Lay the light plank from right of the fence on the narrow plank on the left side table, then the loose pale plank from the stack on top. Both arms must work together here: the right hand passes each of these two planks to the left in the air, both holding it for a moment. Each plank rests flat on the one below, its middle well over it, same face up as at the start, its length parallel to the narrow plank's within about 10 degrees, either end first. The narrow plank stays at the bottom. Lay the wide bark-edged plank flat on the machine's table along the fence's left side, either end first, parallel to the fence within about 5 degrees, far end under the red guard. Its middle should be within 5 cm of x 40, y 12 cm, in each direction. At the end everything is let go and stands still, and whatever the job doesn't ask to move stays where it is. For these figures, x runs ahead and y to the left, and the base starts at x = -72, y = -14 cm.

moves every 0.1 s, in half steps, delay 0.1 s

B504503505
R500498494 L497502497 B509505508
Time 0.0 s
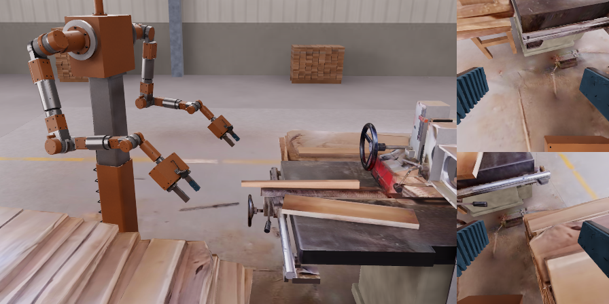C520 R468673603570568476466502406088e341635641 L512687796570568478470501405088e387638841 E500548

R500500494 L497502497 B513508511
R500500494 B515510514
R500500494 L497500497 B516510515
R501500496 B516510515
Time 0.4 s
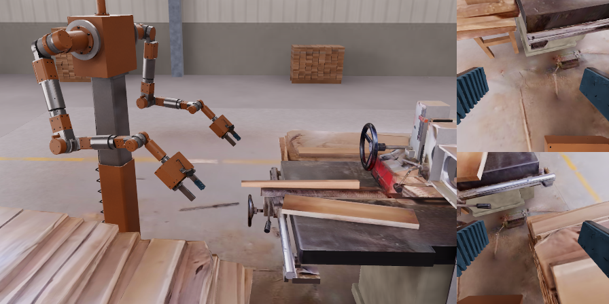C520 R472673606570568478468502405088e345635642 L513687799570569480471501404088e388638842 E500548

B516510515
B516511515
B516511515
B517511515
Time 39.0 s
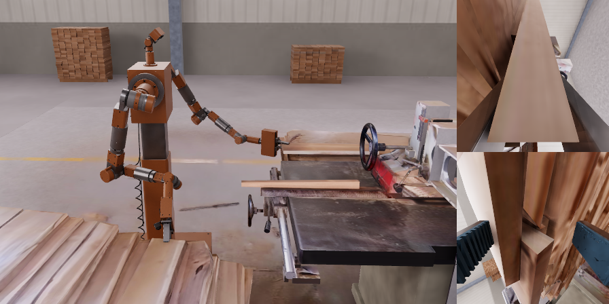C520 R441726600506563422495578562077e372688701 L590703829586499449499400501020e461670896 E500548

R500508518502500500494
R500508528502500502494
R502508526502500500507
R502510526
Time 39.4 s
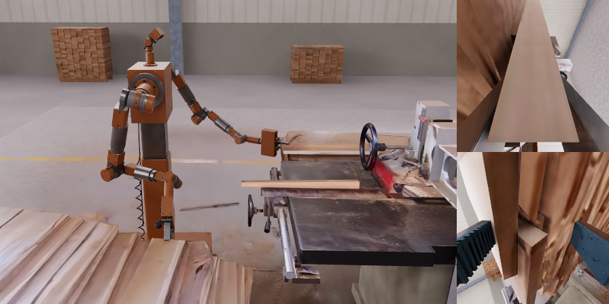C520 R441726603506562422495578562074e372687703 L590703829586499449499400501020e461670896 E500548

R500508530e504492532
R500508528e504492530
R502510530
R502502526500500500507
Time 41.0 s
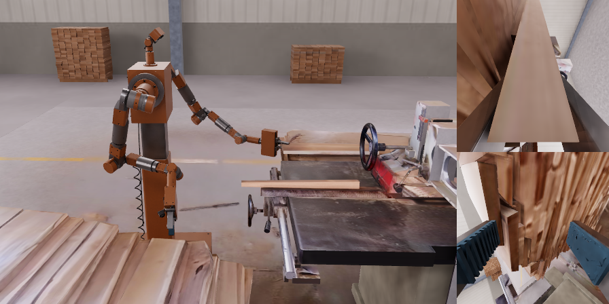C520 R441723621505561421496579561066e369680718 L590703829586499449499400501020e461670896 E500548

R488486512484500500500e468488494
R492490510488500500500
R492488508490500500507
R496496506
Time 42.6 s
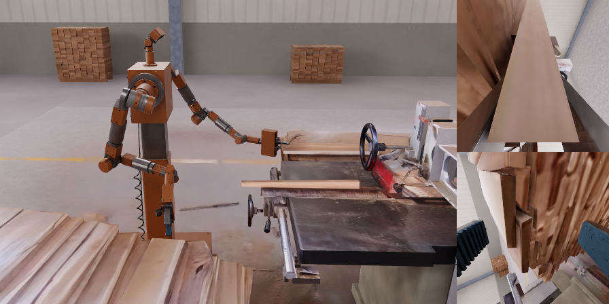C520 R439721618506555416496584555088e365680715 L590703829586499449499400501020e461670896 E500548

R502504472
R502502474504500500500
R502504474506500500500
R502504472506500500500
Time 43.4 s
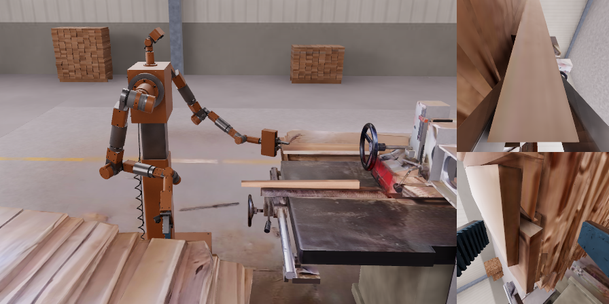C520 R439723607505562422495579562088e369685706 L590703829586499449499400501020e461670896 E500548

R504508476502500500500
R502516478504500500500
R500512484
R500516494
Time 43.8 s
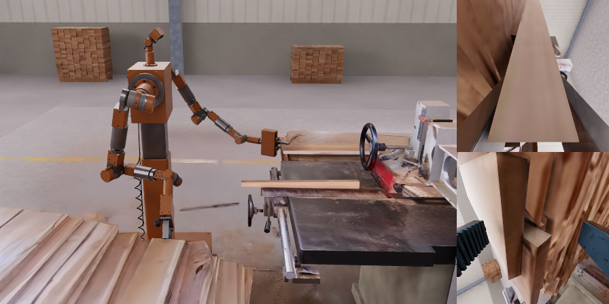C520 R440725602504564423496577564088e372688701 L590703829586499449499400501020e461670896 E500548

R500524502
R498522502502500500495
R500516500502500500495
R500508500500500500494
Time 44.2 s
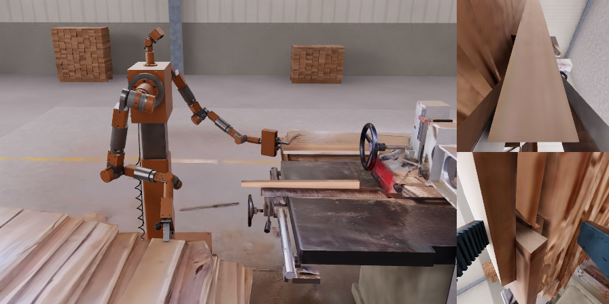C520 R440727601505563423496577563086e372688701 L590703829586499449499400501020e461670896 E500548

R500508504502500500494
R500504502502500500494
R500506504502500498494
R498502502500500500494
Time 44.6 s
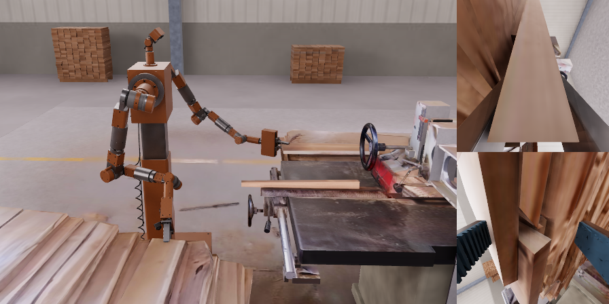C520 R441727601505563422496578563081e372688701 L590703829586499449499400501020e461670896 E500548

R498504502502500500494
R498506504502500500494
R498506502502502500494
R500508512502502500494
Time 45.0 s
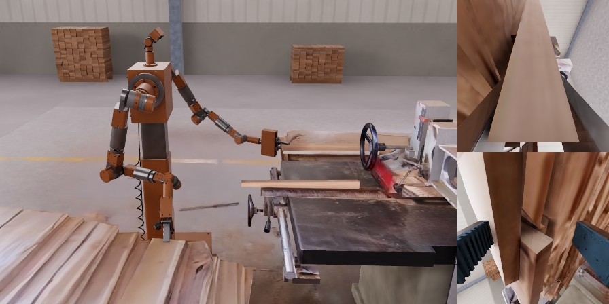C520 R440726601506563422495578562077e371688701 L590703829586499449499400501020e461670896 E500548

R500512522500500500494
R500512528502500500507
R500510532
R500500500500500500500
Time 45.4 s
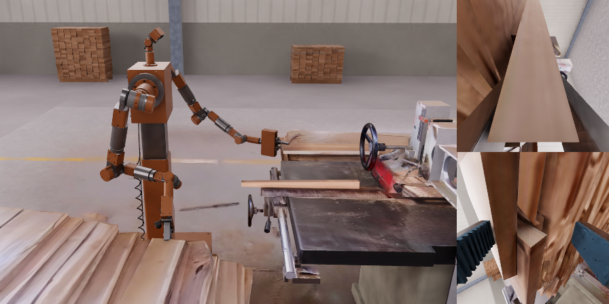C520 R440726603506562422496579562075e371687703 L590703829586499449499400501020e461670896 E500548

R500500500500500500500
R500522504
R500506494502500500507
R498502498
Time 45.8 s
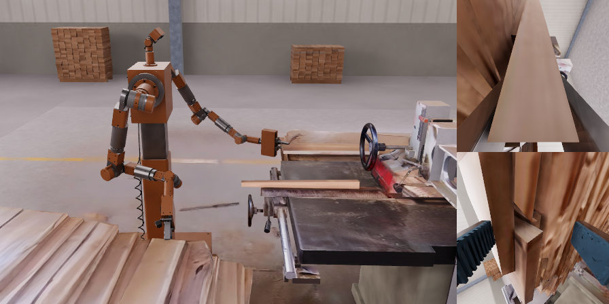C520 R441726605506562422496578562074e371687704 L590703829586499449499400501020e461670896 E500548

R496522488
R498506488500500500507
R498506498
R494522496
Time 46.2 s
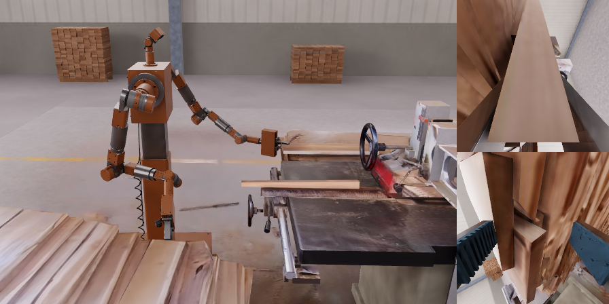C520 R441726604506563422495578563071e371687703 L590703829586499449499400501020e461670896 E500548

R498494498500500500507
R498482502
R498478516496500500500
R498478530492500500507
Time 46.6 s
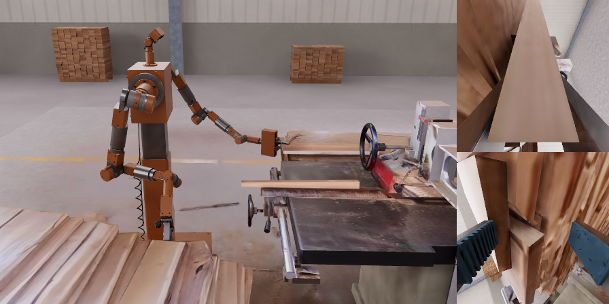C520 R440725604506563423496578563069e371686704 L590703829586499449499400501020e461670896 E500548

R497484548490500500500
R497488558488500500500
R495490560488500500507
R493490558488500500500
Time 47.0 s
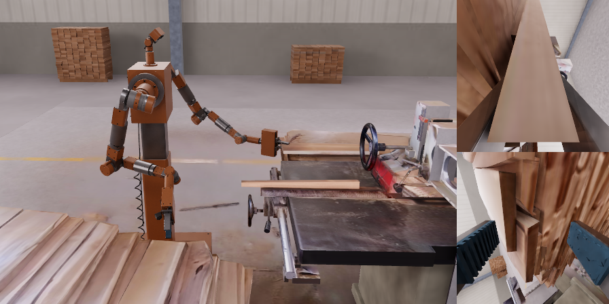C520 R440721614506556417496583555067e368682713 L590703829586499449499400501020e461670896 E500548

R495496546492500500500
R498498532494500500507
R500500516
R500502504
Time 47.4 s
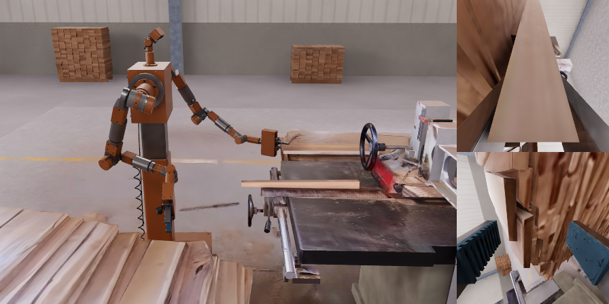C520 R439719622506550414496587550064e364677719 L590703829586499449499400501020e461670896 E500548

R500500500500500500507
hold
hold
R498502500500500500507
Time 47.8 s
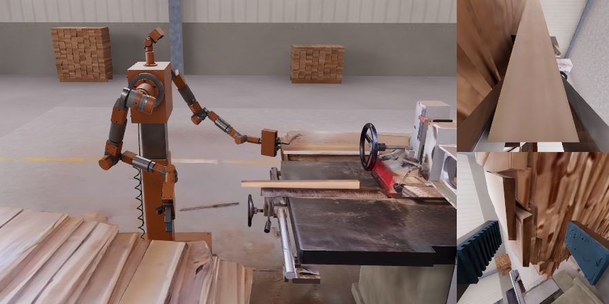C520 R439719622506550414496587550062e364677720 L590703829586499449499400501020e461670896 E500548

R500502488504502500527
R502504476506502500528
R502502480504500498519
R502500480504500500506
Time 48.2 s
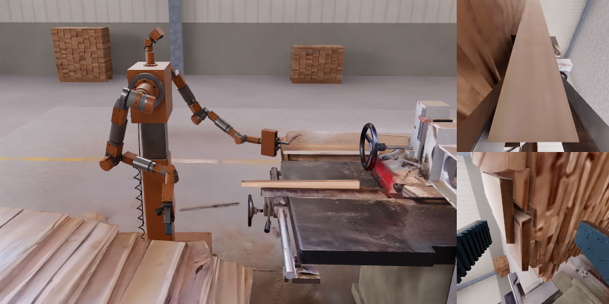C520 R439720620505553415496585553085e366678718 L590703829586499449499400501020e461670896 E500548

R502502476504500500500
R502500472504500500500e508518472
R500502472506502500500
R502502470506502500500
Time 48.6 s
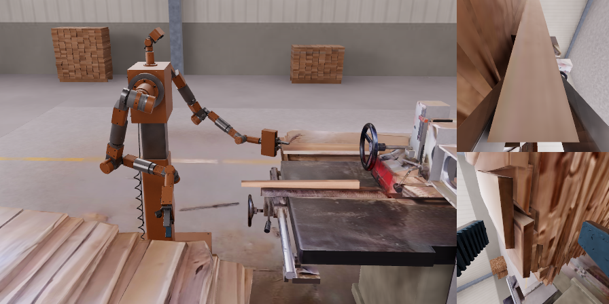C520 R439721615505556417496583556089e367681714 L590703829586499449499400501020e461670896 E500548

R504500472506500500500
R502500482
R500500482502500500500
R502504476504502500500
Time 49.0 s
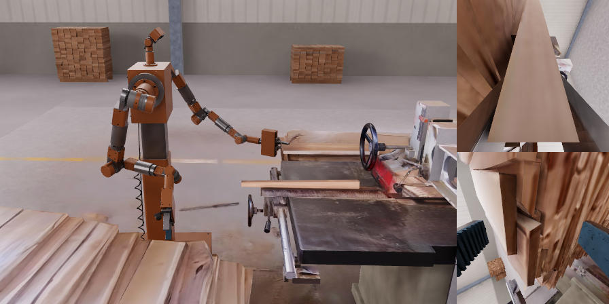C520 R439721610504559420497580559089e370684710 L590703829586499449499400501020e461670896 E500548

R504502472506502500500
R502502472
R502502472504500500500
R502502480
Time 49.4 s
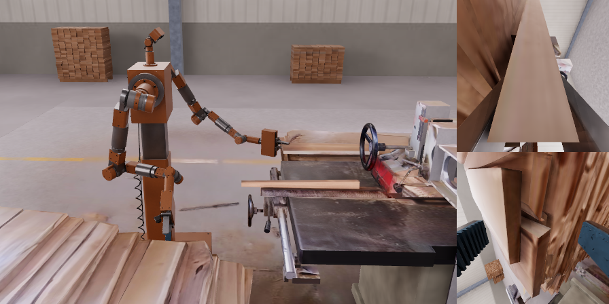C520 R440722605503563422497578563089e373687705 L590703829586499449499400501020e461670896 E500548

R502508486504502500500
R500520486
R500522490
R500522500
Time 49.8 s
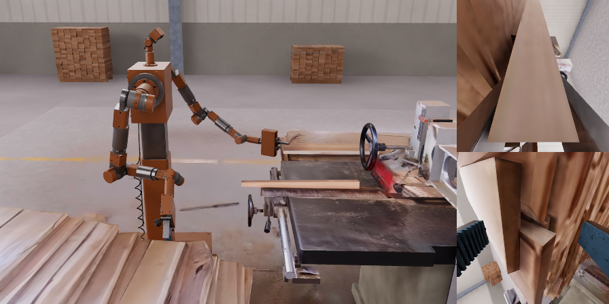C520 R440724602503565424497576564089e375689702 L590703829586499449499400501020e461670896 E500548

R500516502502500500495
R500510502502500500495
R500504500500500500494
R500502500500500500494
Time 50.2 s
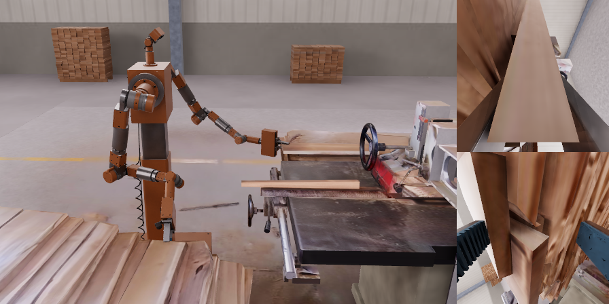C520 R441727601503565424498576565084e375689701 L590703829586499449499400501020e461670896 E500548

R498502500500500500494
R500502500500500500494
R500502500500500500494
R500502500500500500494
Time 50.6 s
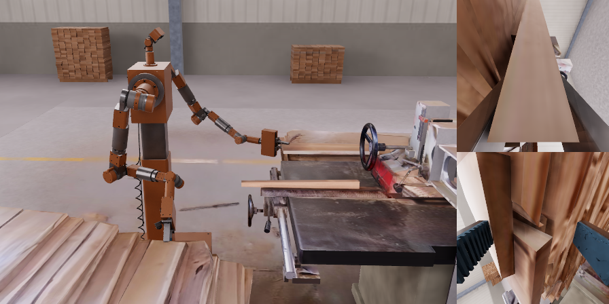C520 R441726601503564423498577564078e375689701 L590703829586499449499400501020e461670896 E500548

R500502502500500500494
R500502506500500500494
R500506516500500500494
R502508526500500500494
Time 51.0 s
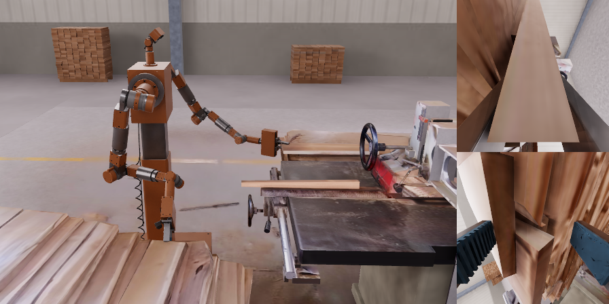C520 R441726601503563423497577563072e375688702 L590703829586499449499400501020e461670896 E500548

R502508522502500500494
R502506524502500500494
R502500524500500500494
R502502524500500500494
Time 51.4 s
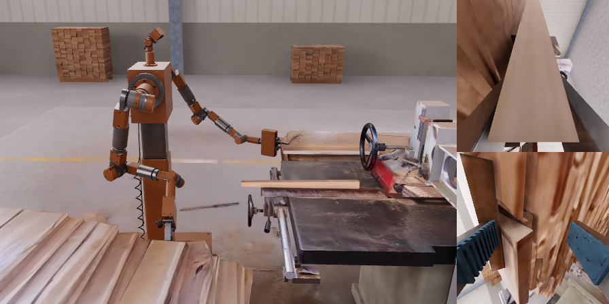C520 R441728607503565424497576565065e374687706 L590703829586499449499400501020e461670896 E500548

R502500524500500500494e502492528
R504502526500500500494
R504502524500500500494
R502500524500500500494
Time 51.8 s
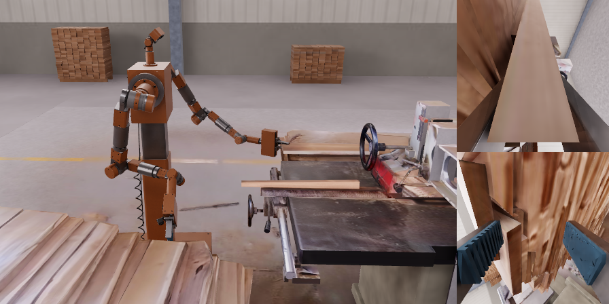C520 R441728612503565424497576565058e374685711 L590703829586499449499400501020e461670896 E500548

R502500526500500498494
R502502524500500500494
R502502524500500500494
R504502526500500500494
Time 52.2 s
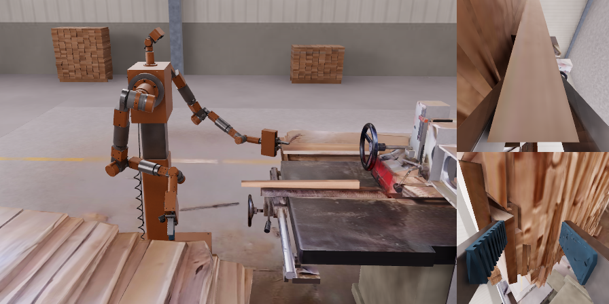C520 R442728617503565424498576565050e374684715 L590703829586499449499400501020e461670896 E500548

R502502522500500500495
R504498520
R502492522
R502494516
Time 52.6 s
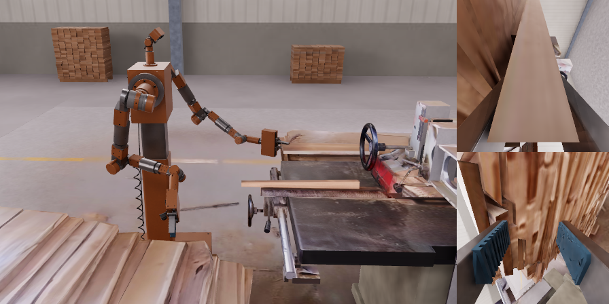C520 R443727622503565424497576565046e373682718 L590703829586499449499400501020e461670896 E500548

R500486508498500500511e490502492
R498476506496500500511e486502490
R500474504494500500505
R494476508488500500500
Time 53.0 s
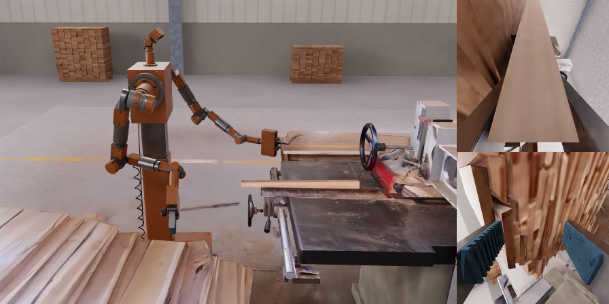C520 R443725625503564423497577564056e372681718 L590703829586499449499400501020e461670896 E500548

R490478512484500498500
R490484514484500500500
R492488512486500500500e474494490
R494490510490500500500e474498484
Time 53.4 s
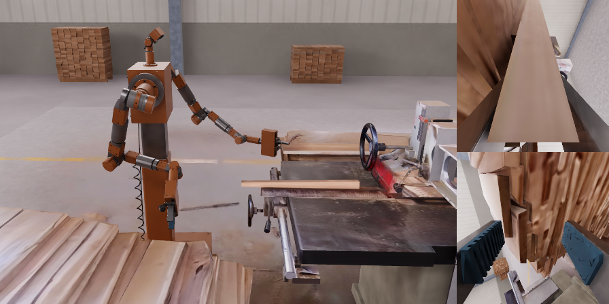C520 R441719627503554416499584554056e367678720 L590703829586499449499400501020e461670896 E500548

R498494506494498500500
hold
hold
hold
